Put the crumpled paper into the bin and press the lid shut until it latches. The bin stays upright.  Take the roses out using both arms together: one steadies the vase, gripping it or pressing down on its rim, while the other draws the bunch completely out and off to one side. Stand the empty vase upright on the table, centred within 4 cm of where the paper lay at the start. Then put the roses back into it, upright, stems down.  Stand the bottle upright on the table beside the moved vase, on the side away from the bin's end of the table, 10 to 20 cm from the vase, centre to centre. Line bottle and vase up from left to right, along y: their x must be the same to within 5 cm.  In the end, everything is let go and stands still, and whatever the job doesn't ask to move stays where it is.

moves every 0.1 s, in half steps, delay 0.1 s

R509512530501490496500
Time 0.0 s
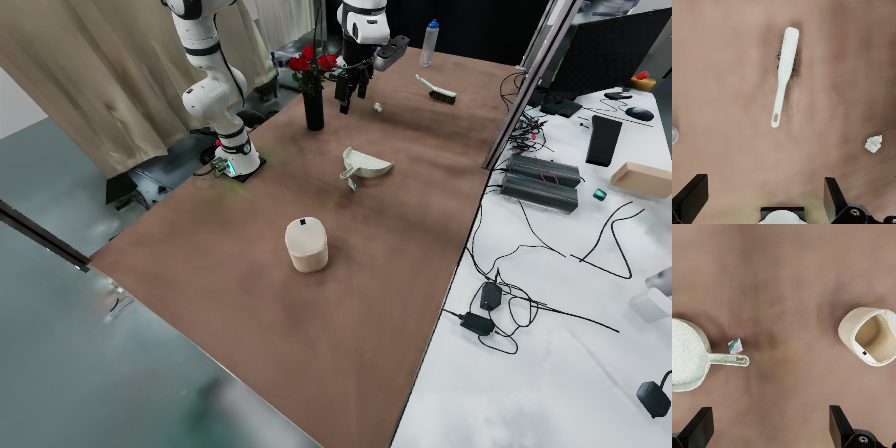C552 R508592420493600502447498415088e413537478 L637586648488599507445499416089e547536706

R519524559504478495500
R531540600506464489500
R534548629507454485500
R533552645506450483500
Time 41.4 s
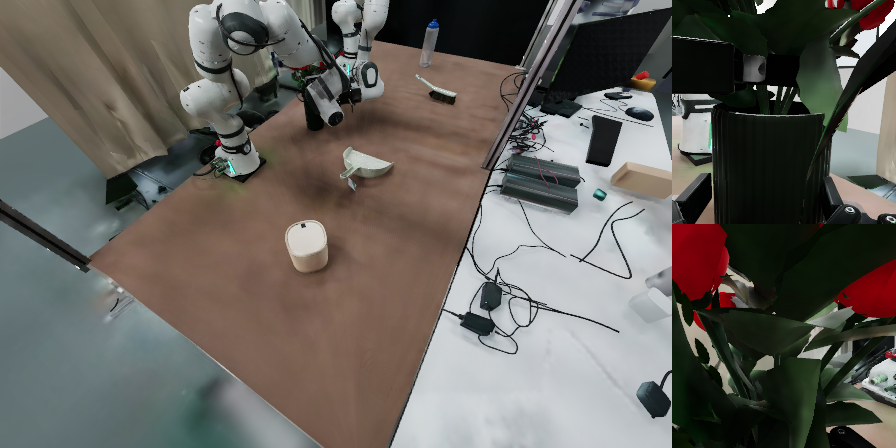C552 R465647581465500594594500535034e434550471 L470668576404499473473500596085e545565657

L499508504
L499508504
L499508504
L499508504
L499508504
L499508504
R500468500 L499508504
R500436500 L499508504
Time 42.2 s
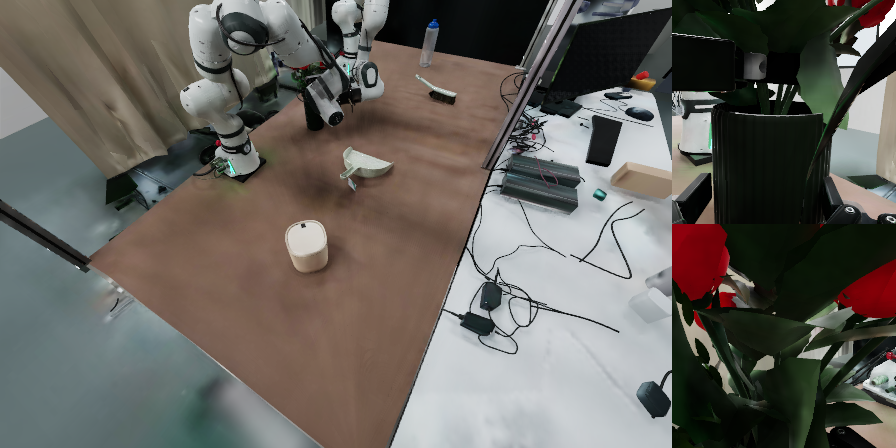C552 R465646581465499594594500535034e432548472 L470668576404499473473500596085e545565657

R500396500 L499508504
R502370501 L499508504
R498360499492504498490 L499508504
R492366499487504496490 L499508504
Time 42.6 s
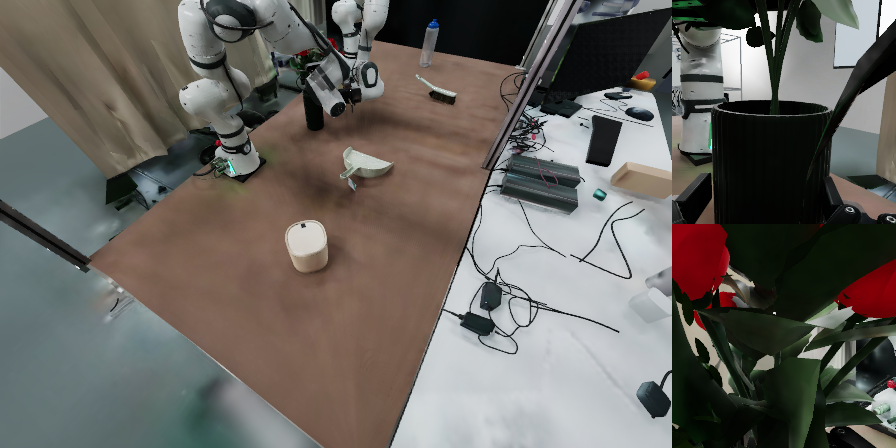C552 R467624581463492593593499537033e421541480 L470668576404499473473500596085e545565657

R489380501483504494490 L499508504
R491394501476506490490 L499508504
R499396504471508484490 L499508504
R502386507473508481490 L499508504
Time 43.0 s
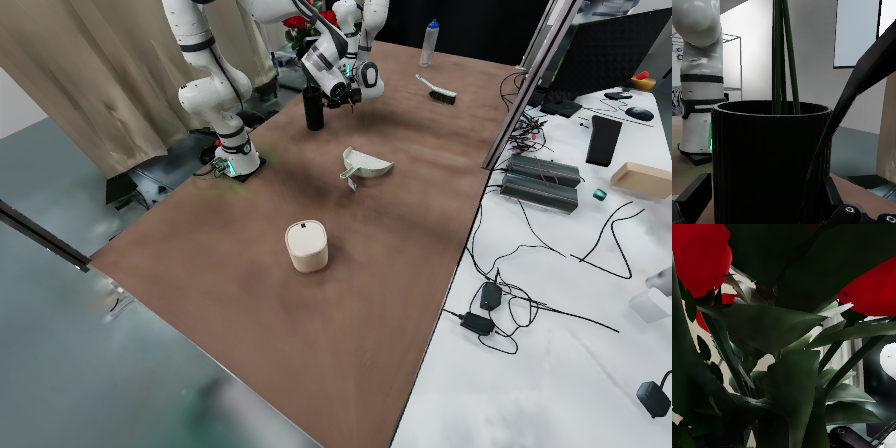C552 R465602580462488592592504538033e402534504 L470668576404499473473500596085e545565657

R534392492477508480490 L499508504
R565400475486508485490 L499508504
R591432458495508490490 L499508504
R604456443505506497490 L499508504
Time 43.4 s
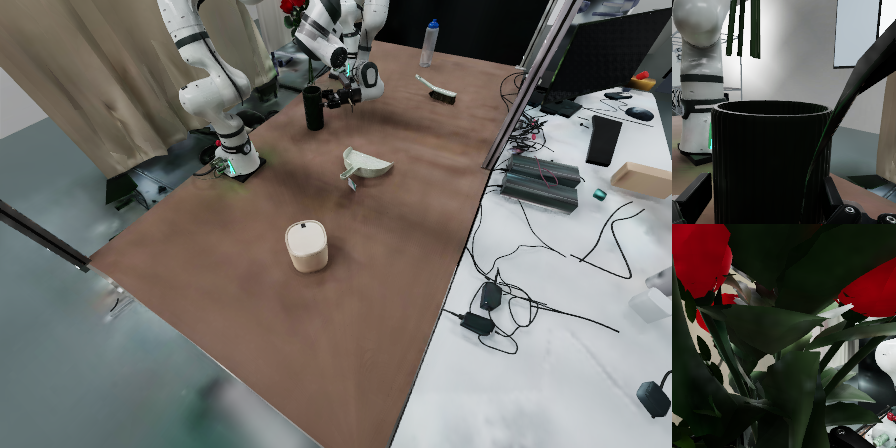C552 R469589579463503593593501537033e391536518 L470668576404499473473500596085e545565657

R611476435509506499490 L499508504
R594484450513504500490 L499508504
R594484457515502500490 L499508504
R592486462513502498490 L499508504
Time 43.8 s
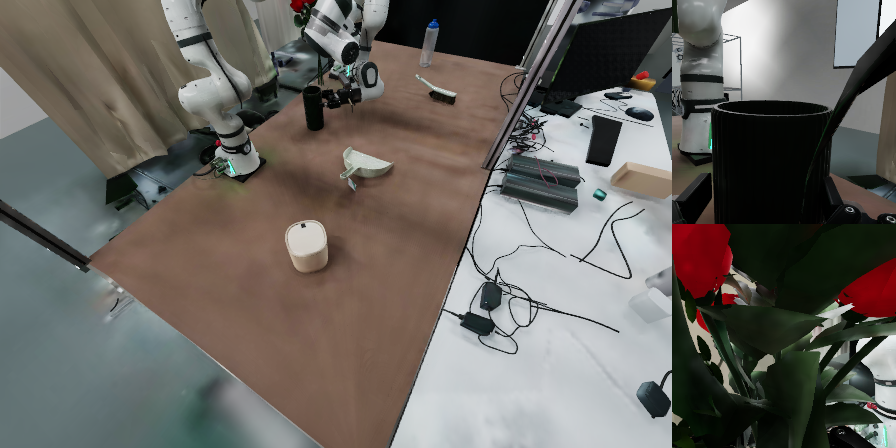C552 R480589570464504593593502536033e399534508 L470668576404499473473500596085e545565657

R591486464511502497490 L499508504
R584482466511502497490 L499508504
R572482473511502499490 L499508504
R564486477511504499490 L499508504
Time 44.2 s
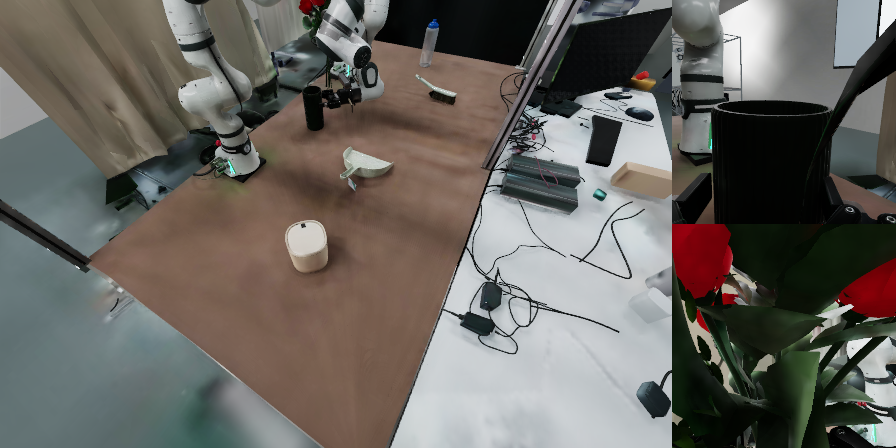C552 R489589565464503593593502536033e407534495 L470668576404499473473500596085e545565657

R558490483509504499490 L499508504
R552492487507504498490 L499508504
R549494493507504498490 L499508504
R546494494507504498490 L499508504
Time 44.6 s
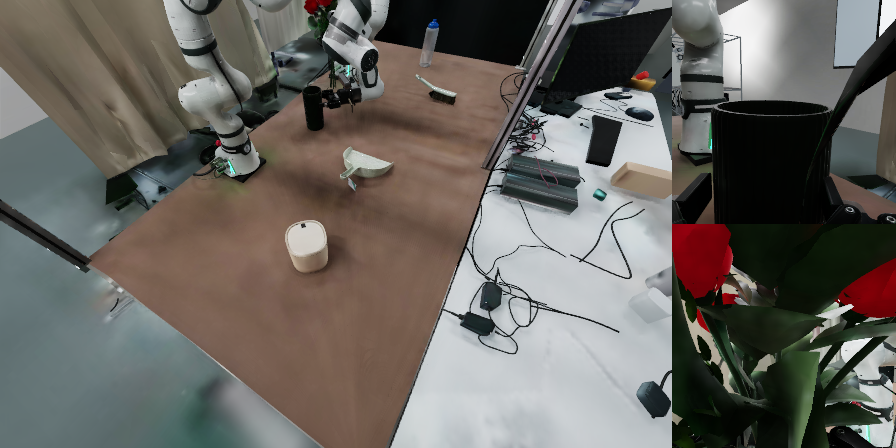C552 R493588562464502593593502536033e411535487 L470668576404499473473500596085e545565657

R544496495505504497490 L499508504
R544496495505504497490 L499508504
R541498496505504497490 L499508504
R536498499505504497490 L499508504
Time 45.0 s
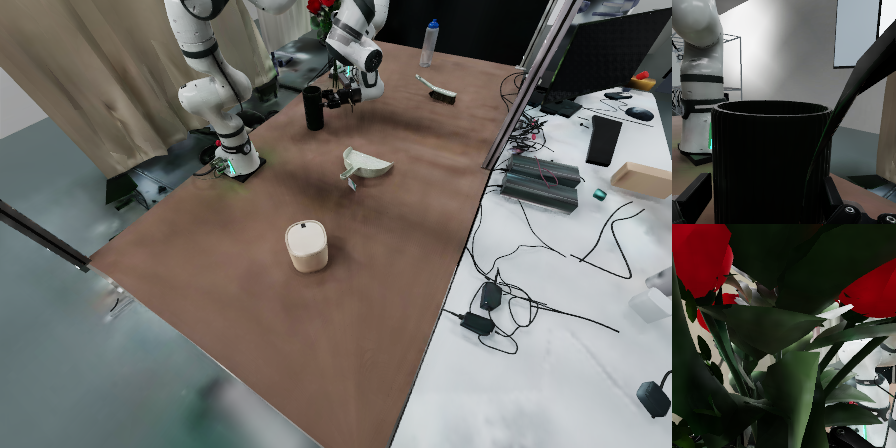C552 R496588561464502593593501536033e414536483 L470668576404499473473500596085e545565657

R531498502505504497490 L499508504
R528500503504504499490 L499508504
R528500503504504499490 L499508504
R528500503504506499490 L499508504
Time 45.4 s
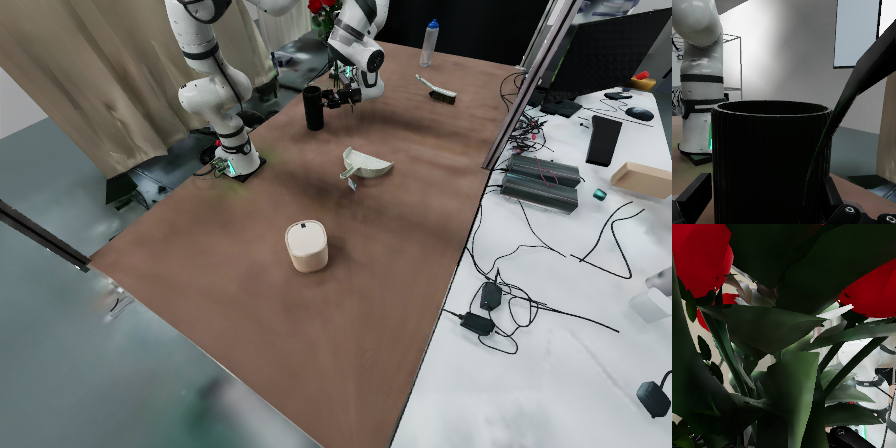C552 R496587561463501593593501537033e415537482 L470668576404499473473500596085e545565657

R527500502505506497490e514506490 L499508504
R527500502503506497490 L499508504
R527500502503506497490 L499508504
R527500502505506497490 L499508504
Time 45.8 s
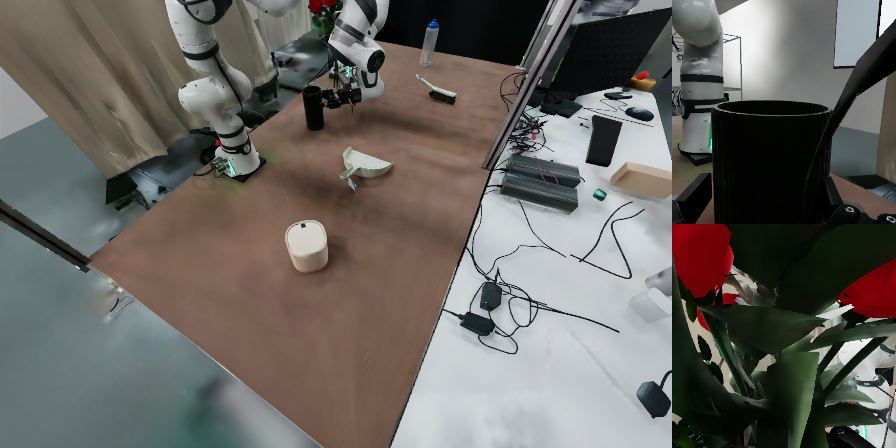C552 R496588561463501593593501537033e415537481 L470668576404499473473500596085e545565657

R527500502505506497490 L499508504
R525500500505506497490 L499508504
R525500500505506497490 L501478504501504498490
R525500500505506497490 L503448505
R525498502505506497490 L503448503
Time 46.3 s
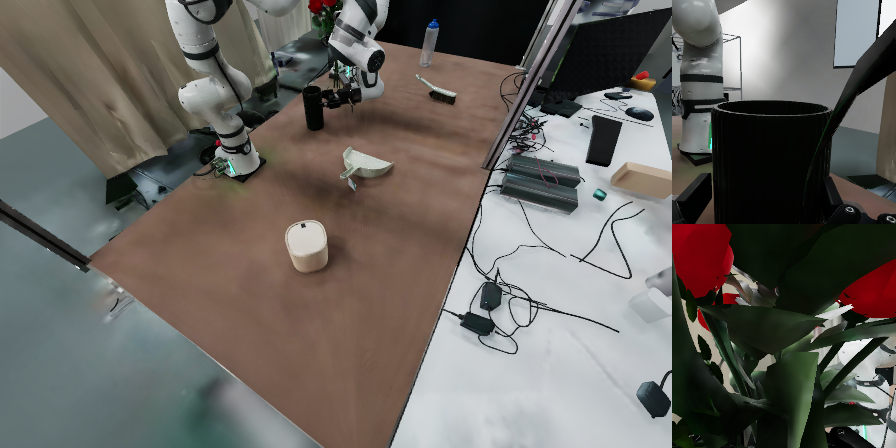C552 R497588561463501593593502537033e415537481 L470667577404500473473501596084e544564658

R525498502505506497490 L531434508502506501490
R525498502505506497490 L560428511502506501460
R522498503505506497490 L579424515503508503460
R522498503505506497490 L596438523503508503460
